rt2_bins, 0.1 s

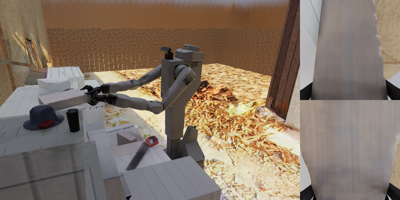R 948 27 654, 95 32 -2, 2 0 100, 73. L 922 143 651, 87 -49 0, 1 0 100, 73. Base. Camera 992 1770 1193, -34 -87 -34, -93 37 0

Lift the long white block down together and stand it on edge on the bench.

0 128 128 129 128 128 128 163 128 128 129 128 128 128 163 128 128 128
